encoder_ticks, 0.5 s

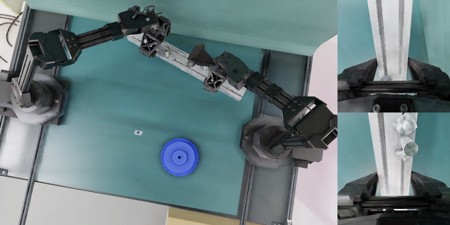R joints -38 3 29 0 58 -19, 200 -212 87, 0 -1 -100, 94 -33 0, 60. L joints 34 37 -24 -1 77 -125, 287 35 91, -2 0 -100, 94 -34 -2, 60. Camera -68 -87 1115, 10 2 -99, 18 -98 0
1615,2088,2381,2052,2711,1827,60,2435,2468,1775,2040,2926,622,60

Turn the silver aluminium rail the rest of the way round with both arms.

1514,2196,2358,2057,2620,1635,20,2454,2546,1749,2046,2871,543,20
